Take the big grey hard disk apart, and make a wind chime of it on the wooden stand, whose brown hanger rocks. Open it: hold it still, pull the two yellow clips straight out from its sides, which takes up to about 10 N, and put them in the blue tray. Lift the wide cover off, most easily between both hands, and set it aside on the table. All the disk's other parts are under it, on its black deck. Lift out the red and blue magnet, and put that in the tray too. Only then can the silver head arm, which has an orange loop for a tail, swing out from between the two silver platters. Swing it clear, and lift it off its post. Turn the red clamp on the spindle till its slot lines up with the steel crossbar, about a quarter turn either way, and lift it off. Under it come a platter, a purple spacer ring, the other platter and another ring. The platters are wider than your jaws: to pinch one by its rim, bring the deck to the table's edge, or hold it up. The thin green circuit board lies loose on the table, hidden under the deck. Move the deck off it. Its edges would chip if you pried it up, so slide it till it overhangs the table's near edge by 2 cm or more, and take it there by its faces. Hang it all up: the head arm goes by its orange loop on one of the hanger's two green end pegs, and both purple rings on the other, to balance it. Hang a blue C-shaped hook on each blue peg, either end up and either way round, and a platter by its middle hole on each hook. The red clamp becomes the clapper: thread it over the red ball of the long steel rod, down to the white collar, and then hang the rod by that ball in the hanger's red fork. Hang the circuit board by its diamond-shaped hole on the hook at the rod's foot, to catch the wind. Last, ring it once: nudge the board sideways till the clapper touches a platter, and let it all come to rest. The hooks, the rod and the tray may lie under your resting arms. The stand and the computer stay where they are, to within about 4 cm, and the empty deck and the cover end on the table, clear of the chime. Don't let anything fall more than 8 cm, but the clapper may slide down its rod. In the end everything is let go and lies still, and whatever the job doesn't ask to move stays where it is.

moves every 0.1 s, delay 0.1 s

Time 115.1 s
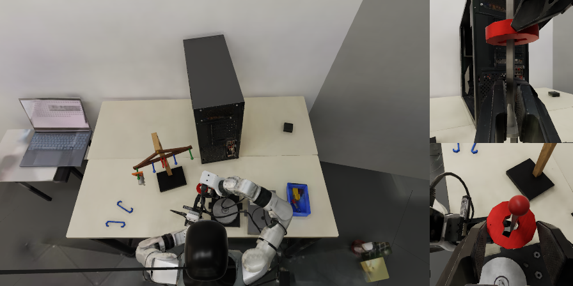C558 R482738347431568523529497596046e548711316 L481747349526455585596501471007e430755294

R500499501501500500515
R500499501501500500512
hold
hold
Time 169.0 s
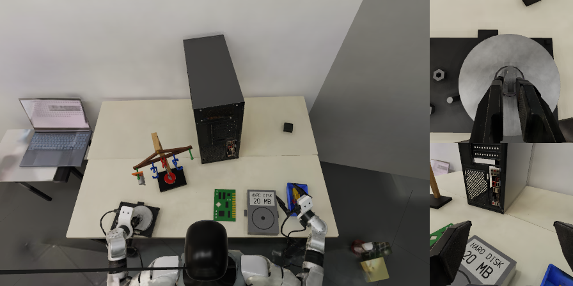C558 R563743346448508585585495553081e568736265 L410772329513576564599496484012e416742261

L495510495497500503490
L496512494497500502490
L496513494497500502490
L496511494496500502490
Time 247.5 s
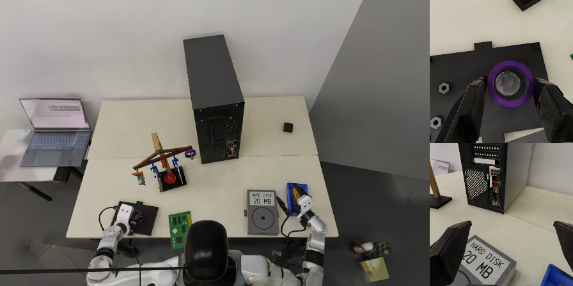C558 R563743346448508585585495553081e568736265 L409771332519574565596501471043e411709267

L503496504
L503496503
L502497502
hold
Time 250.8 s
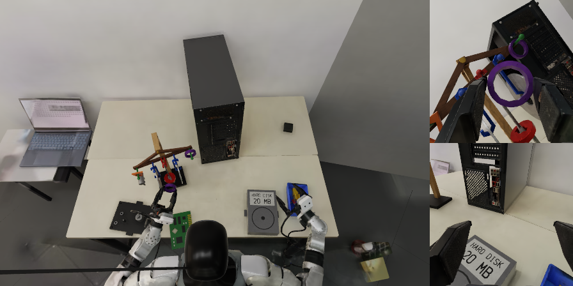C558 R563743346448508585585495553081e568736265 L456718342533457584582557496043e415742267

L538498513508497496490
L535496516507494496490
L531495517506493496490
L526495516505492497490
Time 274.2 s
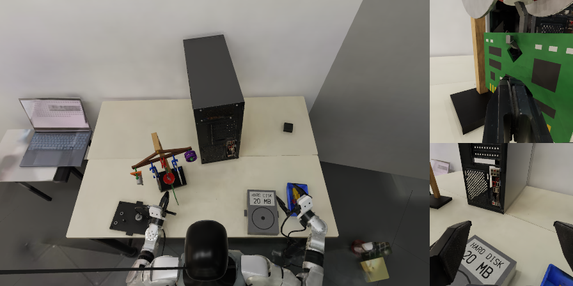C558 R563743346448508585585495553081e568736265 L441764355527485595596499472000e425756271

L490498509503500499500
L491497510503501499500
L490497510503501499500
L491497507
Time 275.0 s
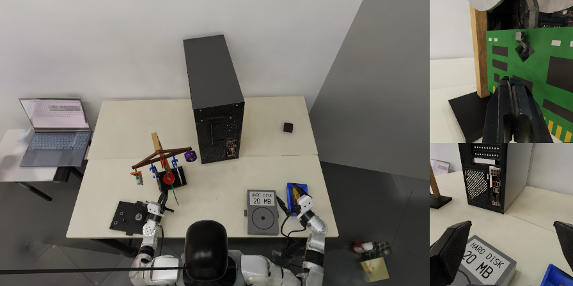C558 R563743346448508585585495553081e568736265 L440765359530482594595499469000e426757275

L495496502
L497497501
L498498501
hold
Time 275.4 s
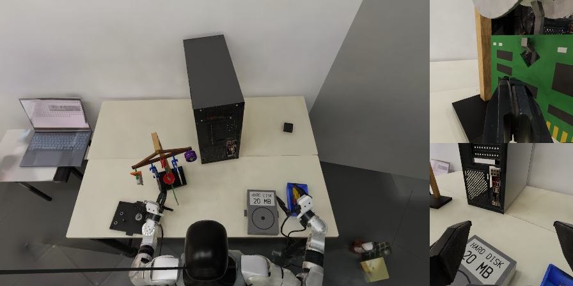C558 R563743346448508585585495553081e568736265 L439764359529481594595499470000e426757276

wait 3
L507500502
L515499504
L521499505
L524500504
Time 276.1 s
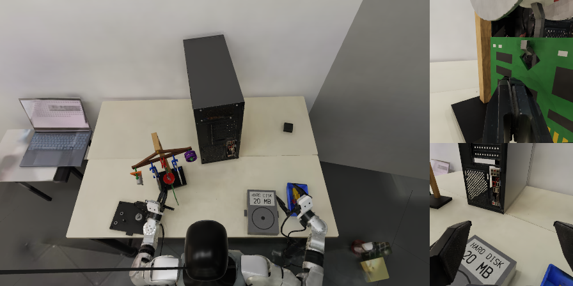C558 R563743346448508585585495553081e568736265 L441763361528481594596499471000e427757276

L522501504
L521501504
L521501504
L521501504
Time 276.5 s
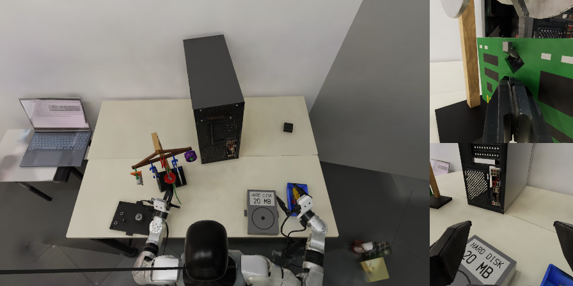C558 R563743346448508585585495553081e568736265 L447763362528481594596499471000e428758278

L516501502
L514501502
L514501502
L515500502
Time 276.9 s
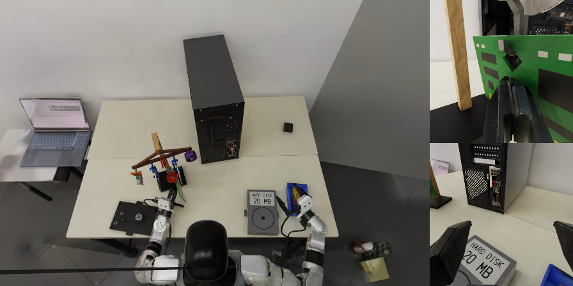C558 R563743346448508585585495553081e568736265 L451763363528481594596499471000e430759279

L512501501
L512500501
L513500501
L513500501
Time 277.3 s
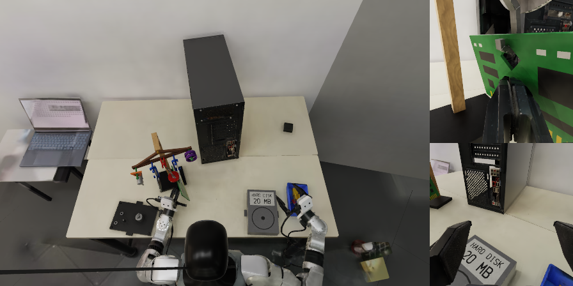C558 R563743346448508585585495553081e568736265 L453763364528481594596499471000e431760280

L514500501
L511499501
L509499500
L506500499
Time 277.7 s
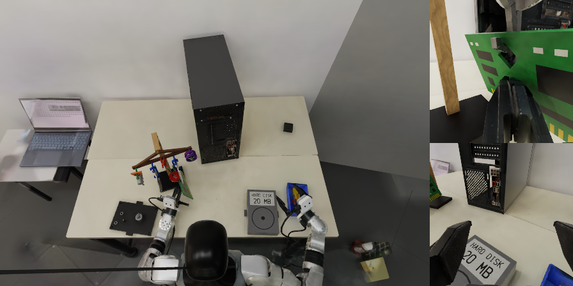C558 R563743346448508585585495553081e568736265 L455763365528482594596499471000e432760280

L506499499
L506499499
L506499499
L505499499
L504499500
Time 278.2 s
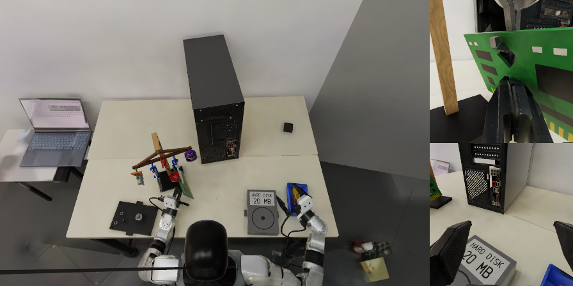C558 R563743346448508585585495553081e568736265 L456763365528482594596499471000e432760280

L502500500
hold
hold
hold
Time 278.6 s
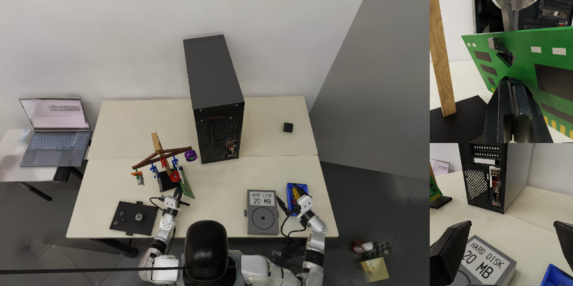C558 R563743346448508585585495553081e568736265 L457763365529481594595499470000e432760280

L495500498
L490500497
L485500496
L483500496
L482501495499498499500
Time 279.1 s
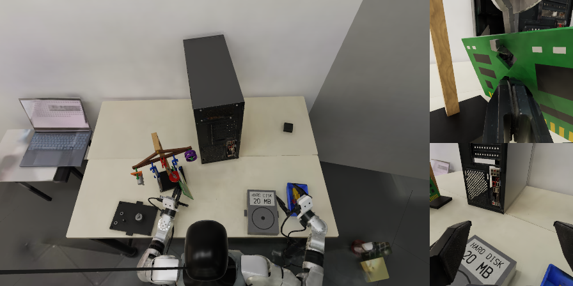C558 R563743346448508585585495553081e568736265 L454763363531481593595500469000e430760279

L482501495
L482500496
L483499496
L482499495
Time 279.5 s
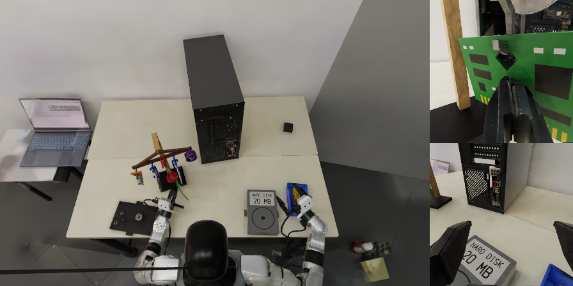C558 R563743346448508585585495553081e568736265 L450763362530482594595500469000e429759278

L480501495
L478501495
L476501494
L473503485500497499500
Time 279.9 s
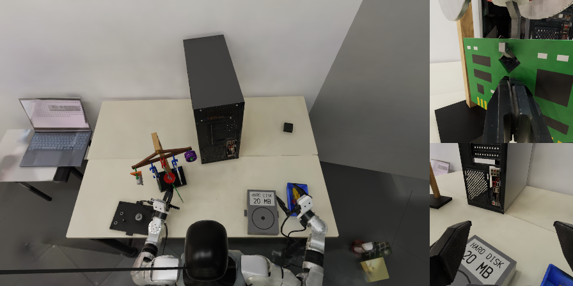C558 R563743346448508585585495553081e568736265 L444763360531481593595500469000e427757275

L471505476500497499500
L471499470499496500500
L472491468499495500500
L478485472500496499500
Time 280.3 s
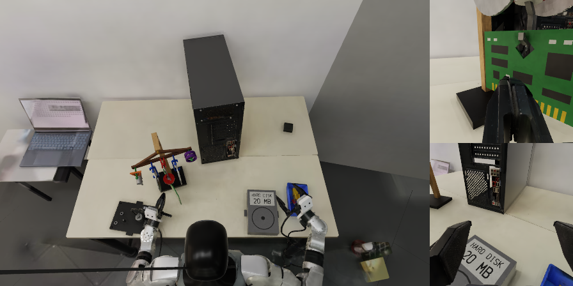C558 R563743346448508585585495553081e568736265 L437764352529484594596500471000e424755269

L475486475500495499540
L471489478499494500540
L471491480499494500540
L478492487500495500540
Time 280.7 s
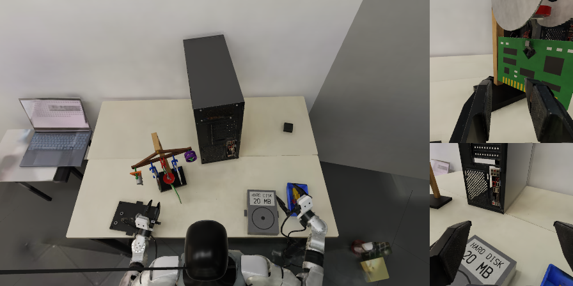C558 R563743346448508585585495553081e568736265 L428761342524486596597499476044e420749260

L481495488501498500538
L484498487501501500523
L483500487501501500508
L484501488501500500500
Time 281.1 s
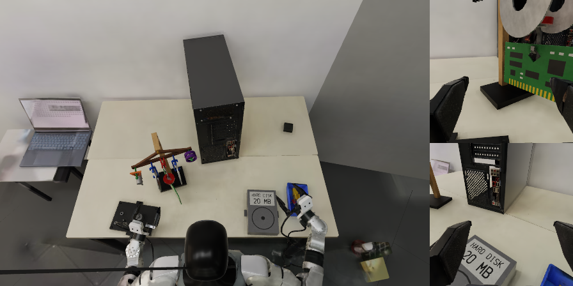C558 R563743346448508585585495553081e568736265 L425759338525483595597499474081e420747258

L485501490501500500500
L486502490
L486502491500499499500
L487501491500500500500
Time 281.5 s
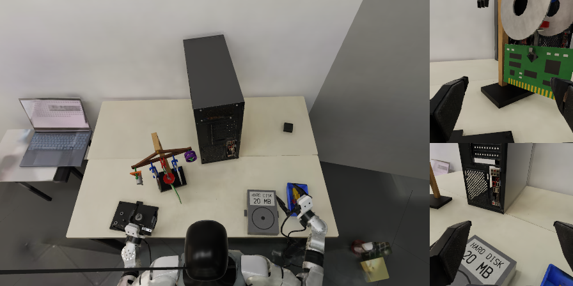C558 R563743346448508585585495553081e568736265 L423759336528480594596499471081e420747257

L487502492
L489502494
L491502496
L492502497
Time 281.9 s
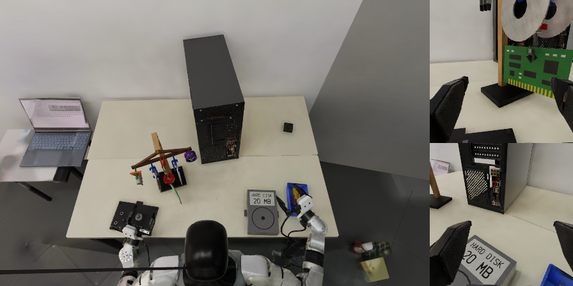C558 R563743346448508585585495553081e568736265 L421759334530479593595499469081e420747257

L492502497
L492502497
L492502497
L494501498
L496501499
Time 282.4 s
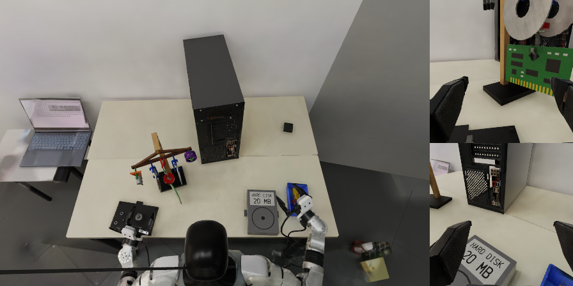C558 R563743346448508585585495553081e568736265 L420759334528480594596499471081e420747257

L498501499
hold
hold
hold
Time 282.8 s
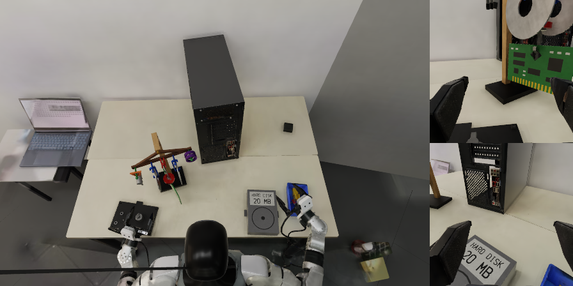C558 R563743346448508585585495553081e568736265 L419759334527481594596499472081e420747257

hold
hold
hold
hold
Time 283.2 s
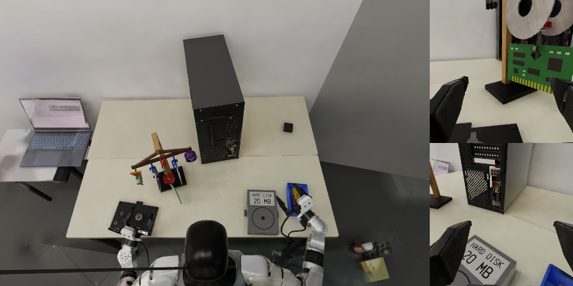C558 R563743346448508585585495553081e568736265 L419759334528481594596499472081e420747257

hold
hold
hold
hold
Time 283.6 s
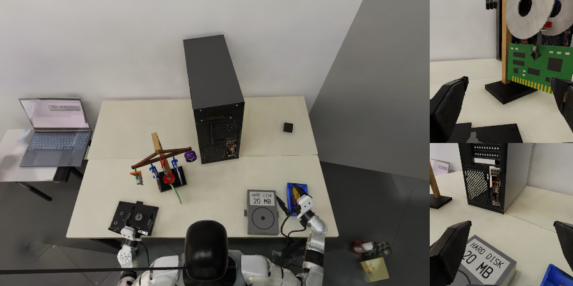C558 R563743346448508585585495553081e568736265 L419759334528481594596499472081e420747257

hold
hold
hold
hold
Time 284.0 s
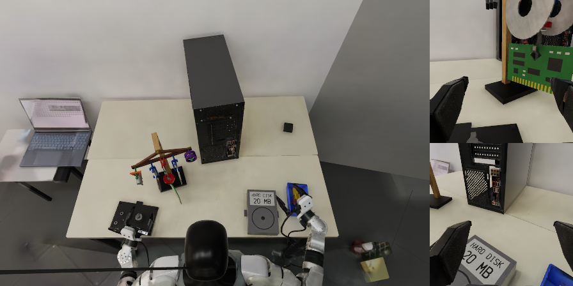C558 R563743346448508585585495553081e568736265 L419759334528481594596499472081e420747257

done
